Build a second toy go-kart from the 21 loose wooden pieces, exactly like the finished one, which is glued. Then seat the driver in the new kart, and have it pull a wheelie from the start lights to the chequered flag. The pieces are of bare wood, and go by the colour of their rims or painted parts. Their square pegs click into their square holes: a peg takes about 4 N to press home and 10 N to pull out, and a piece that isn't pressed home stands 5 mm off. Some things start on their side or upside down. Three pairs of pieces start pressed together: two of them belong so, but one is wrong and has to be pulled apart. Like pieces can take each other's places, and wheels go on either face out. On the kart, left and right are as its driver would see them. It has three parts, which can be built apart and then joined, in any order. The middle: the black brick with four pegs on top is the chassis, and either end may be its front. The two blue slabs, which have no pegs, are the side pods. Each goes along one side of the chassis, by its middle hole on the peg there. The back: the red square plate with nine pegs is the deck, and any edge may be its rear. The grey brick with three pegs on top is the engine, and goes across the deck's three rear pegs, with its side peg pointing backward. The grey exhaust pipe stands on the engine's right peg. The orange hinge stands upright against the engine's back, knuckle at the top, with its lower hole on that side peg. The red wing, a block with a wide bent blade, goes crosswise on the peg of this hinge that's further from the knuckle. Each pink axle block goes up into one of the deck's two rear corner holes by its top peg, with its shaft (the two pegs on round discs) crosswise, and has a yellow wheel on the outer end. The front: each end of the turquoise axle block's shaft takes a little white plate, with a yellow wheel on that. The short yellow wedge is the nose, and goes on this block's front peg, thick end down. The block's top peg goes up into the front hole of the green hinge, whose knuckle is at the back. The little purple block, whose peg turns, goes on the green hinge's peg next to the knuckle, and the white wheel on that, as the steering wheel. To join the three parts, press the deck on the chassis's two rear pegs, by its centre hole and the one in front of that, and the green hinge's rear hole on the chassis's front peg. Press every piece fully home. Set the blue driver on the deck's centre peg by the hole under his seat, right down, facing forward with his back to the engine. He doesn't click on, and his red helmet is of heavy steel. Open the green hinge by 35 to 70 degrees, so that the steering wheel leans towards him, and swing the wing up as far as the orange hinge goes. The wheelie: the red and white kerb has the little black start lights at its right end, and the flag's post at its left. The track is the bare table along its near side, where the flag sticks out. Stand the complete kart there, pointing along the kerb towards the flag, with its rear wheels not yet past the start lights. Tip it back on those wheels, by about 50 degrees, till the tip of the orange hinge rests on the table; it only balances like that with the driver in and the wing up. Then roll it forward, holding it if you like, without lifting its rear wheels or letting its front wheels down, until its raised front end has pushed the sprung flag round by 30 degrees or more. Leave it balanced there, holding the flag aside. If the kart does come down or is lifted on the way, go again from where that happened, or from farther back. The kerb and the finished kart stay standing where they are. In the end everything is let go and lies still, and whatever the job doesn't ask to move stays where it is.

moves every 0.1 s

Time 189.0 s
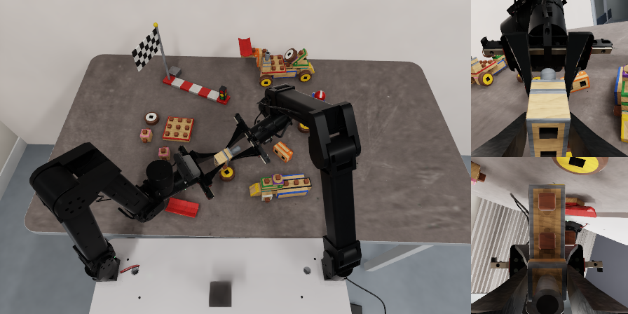C558 R493681365418536456554527420031 L489681362580513559554527420031

R519506515505503495490 L489523495493498506490
R520506516505503495490 L488524495493498506490
R510502507503500498490 L493511498497499503490
R504502500502498498490 L495504498
